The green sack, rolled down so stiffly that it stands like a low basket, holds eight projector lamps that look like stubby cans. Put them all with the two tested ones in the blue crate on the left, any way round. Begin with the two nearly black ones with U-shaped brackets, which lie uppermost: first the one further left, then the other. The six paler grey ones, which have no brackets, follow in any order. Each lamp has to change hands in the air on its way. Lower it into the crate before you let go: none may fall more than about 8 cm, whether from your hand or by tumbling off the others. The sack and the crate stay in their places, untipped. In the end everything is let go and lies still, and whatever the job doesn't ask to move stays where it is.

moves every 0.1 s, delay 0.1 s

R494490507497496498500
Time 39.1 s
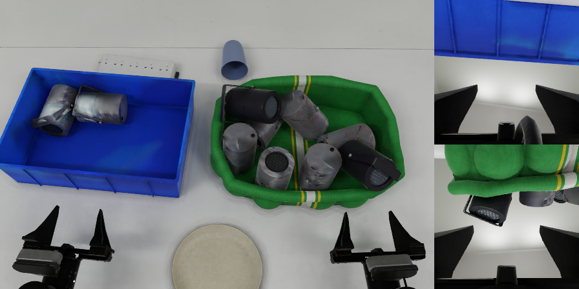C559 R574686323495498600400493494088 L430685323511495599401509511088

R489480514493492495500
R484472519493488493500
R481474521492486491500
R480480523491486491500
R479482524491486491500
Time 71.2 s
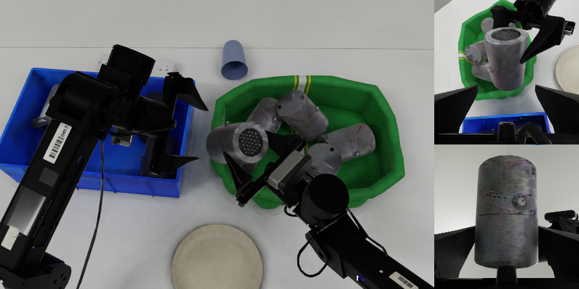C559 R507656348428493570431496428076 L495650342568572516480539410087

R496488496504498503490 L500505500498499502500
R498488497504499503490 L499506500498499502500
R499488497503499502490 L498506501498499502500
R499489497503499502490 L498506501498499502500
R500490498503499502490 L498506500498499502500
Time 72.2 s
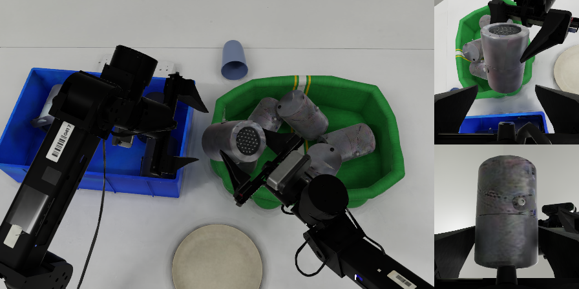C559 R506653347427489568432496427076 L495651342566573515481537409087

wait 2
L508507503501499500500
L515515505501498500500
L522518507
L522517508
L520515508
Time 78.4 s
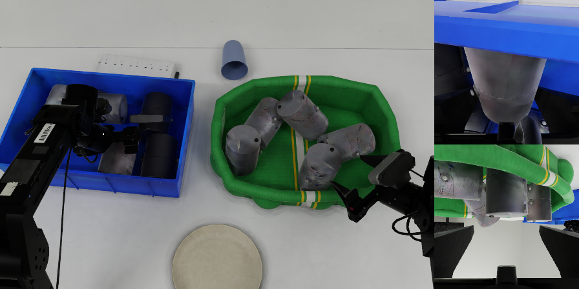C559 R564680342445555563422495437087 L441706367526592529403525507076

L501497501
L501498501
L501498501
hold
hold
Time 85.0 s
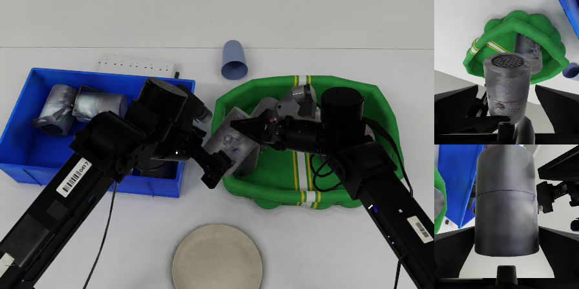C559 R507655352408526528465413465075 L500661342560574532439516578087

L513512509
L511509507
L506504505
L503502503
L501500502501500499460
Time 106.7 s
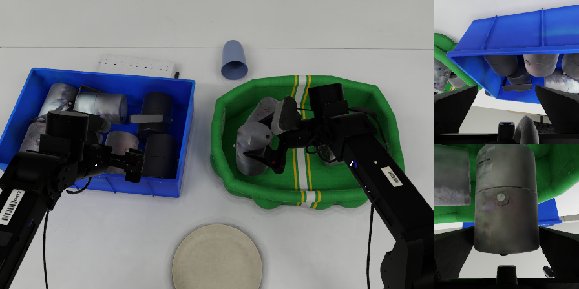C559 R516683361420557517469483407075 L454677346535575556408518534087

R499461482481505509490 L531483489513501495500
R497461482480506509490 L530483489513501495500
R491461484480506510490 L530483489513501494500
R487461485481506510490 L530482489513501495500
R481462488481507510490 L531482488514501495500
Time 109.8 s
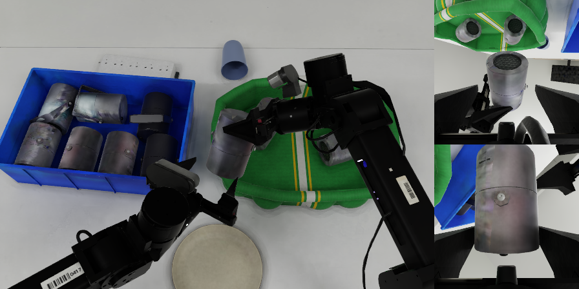C559 R505654351411546508460433438075 L498663334549536579413511549087

L516507524
L516504521
L513503516
L510502513
L506500507
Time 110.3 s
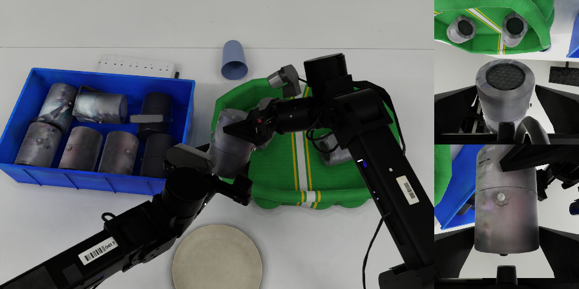C559 R505654351411546508460433438075 L504667343549536580413512548087

L503499503
L502498501501501499460
L502498501500501500460
L501499501500501500460
L501500501500501500460
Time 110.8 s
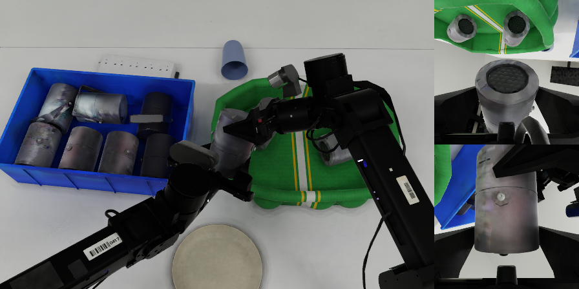C559 R505654351411545508460433438075 L505667343550535579414512549076

R499501500500500499514 L501500501501500500460
R500501500500500499514
R512496498499499499512 L488499503499500500490
R525493497 L476496505498500499490
R534488495 L465499508493498501490
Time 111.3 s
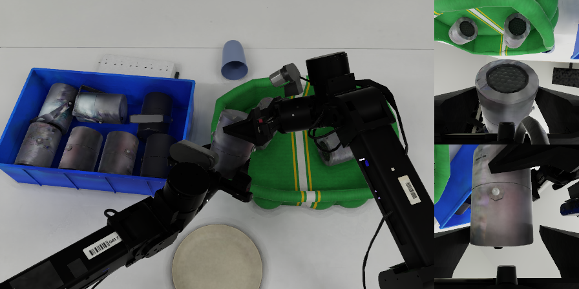C559 R508651350411545507461433437088 L502668344550537578414513549076

R536489495 L463502509489497502490
R527501501496507496500 L466504506486498503490
R519514507492514494500 L467503506484497503490
R512522514491519492500 L467503506484497504490
R511522519492521491500 L467505507484497504490
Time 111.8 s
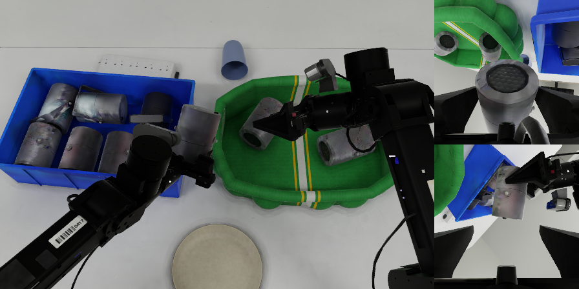C559 R519649350414548515452430446088 L483671348542557571410517540076

R511525522491522491500 L467509506484497505490
R511528523491522492500 L467509506484497505490
R512530525491522492500 L467507505485497506490
R512530527492522492500 L466506505485497506490
R513531528492522492500 L466506505486498506490
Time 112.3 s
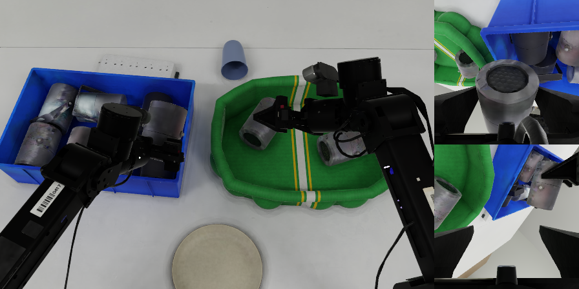C559 R523660359426559532433431472088 L466675352530577556405517528076

R513533528492521492500 L466507504486498506490
R513533528491521492500 L466506503487498507490
R512532527491521492500 L465506503488497507490
R513532527492522491500 L465505502489497507490
R513530527492522491500 L464505502490496508490
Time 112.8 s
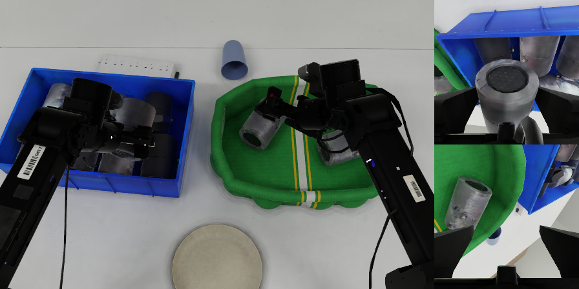C559 R527673370443570542423436502088 L449677355518590540402512518076

R513528526492522491500 L463507500491495509490
R514527524492522492500 L463508499492495509490
R512520514494515493500 L477505498494497506490
R511517511495514493500 L483507498498498504490
R510515511495514493500 L485510498500499503490
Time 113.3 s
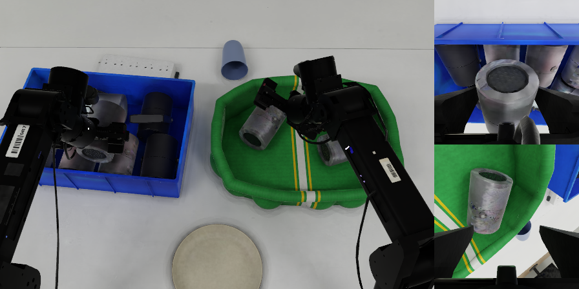C559 R530681379459578547422443526088 L436680355506595531401503511076

R510517511494514493500 L482512498500498503490
R510515507495511494500 L488505500502498502490
R510512505496510494500 L494504500
R509510505496510494500 L497505500
R509511505496509494500 L496506500
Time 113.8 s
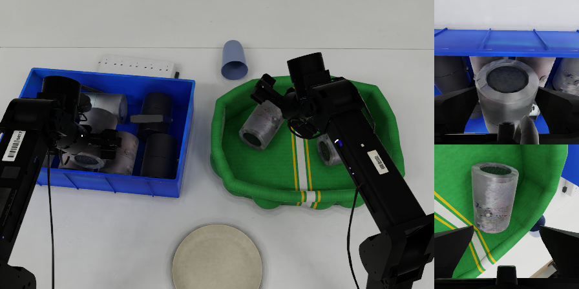C559 R531685382469582548424448539088 L430686354503595531400500508076

R510512503496508495500 L497505500
R510511503497508495500 L498504500
R509510503497508495500 L499503500
R509510504497507494500 L499503500
R509509503497506494500 L499502500
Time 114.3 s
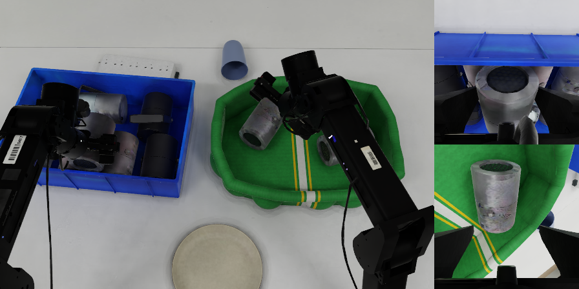C559 R532687383474584547427451547088 L428690354502595531400500508076

R509508501498505495500
R508507500498504495500 L502497500
R507507501499503496500 L502497500
R507507501499503496500 L502497500
R507507501499503496500 L502498500
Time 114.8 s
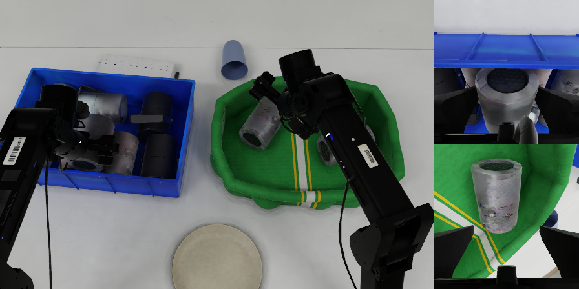C559 R532687383476585547427453549088 L428690354503595532400500508076

R506505501499502497500
R503504500
R502502500
hold
hold
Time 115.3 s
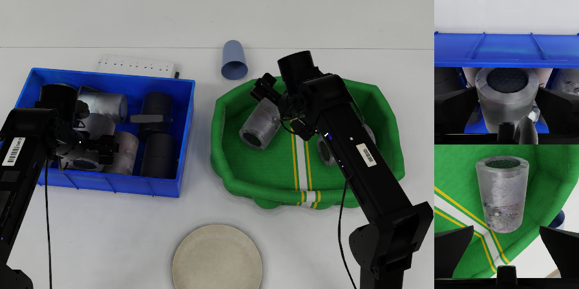C559 R534689383479586546427455551088 L428690354503595532400500508076

hold
R502510504 L500500500500500500514
R502519508500501499500 L500499500500500500513
R500526513 L500499500500500500511
R496527516 L500502498
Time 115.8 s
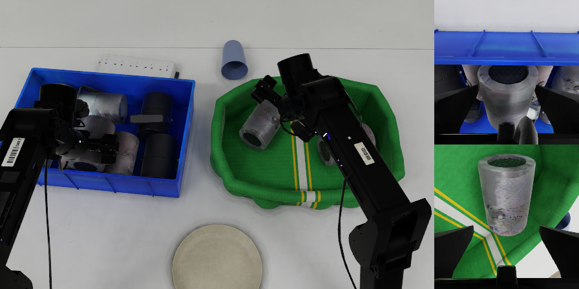C559 R534695386481587546427456552088 L428689355503594534400500508087

R495525517 L499490493
R496523516 L498478488497500500500
R497519513 L498468484
R497516511 L498467482
R497513509 L507472482498500500500
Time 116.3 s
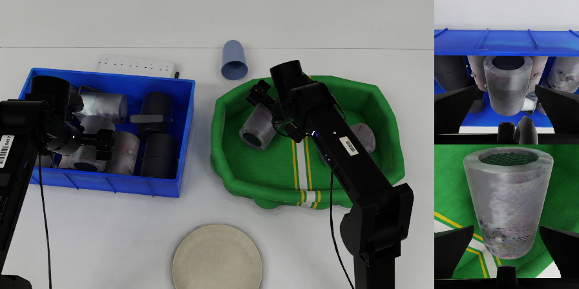C559 R533705392481587546427456552088 L428678351503594533400501508087

R497511508 L516478483
R499506505 L526485485499499497500
R499501503 L529488486498497493500
R499499502501500501460 L531489488498496489500
R499499502501500501460 L533488488498496487500
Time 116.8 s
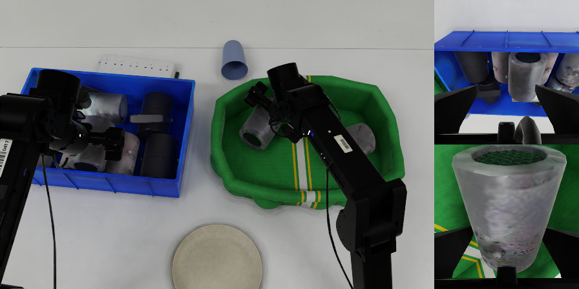C559 R532708394480587546427456552075 L440669346511594533401508509087

R500500500500500500460 L533488488498496487500
R500500500500500500460 L533488488497497488500
R495489495501499502460 L532488488497497488500
R490479491502498504490 L532488488497497489500
R487472485503495510490 L531488489497497490500
